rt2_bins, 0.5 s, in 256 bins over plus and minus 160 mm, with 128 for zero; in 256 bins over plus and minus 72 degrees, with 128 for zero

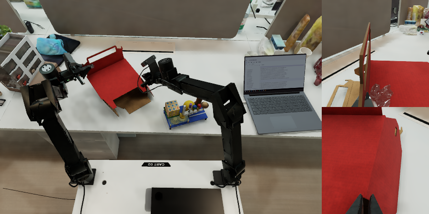R 459 75 139, 54 69 -48, 74 -66 -11, 9. L 485 337 177, 59 -81 -1, -81 -59 -3, 2. Camera -177 4 869, 53 -1 -85, 0 -100 2

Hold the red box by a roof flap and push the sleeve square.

0 173 116 42 124 126 180 255 128 128 128 128 128 128 255
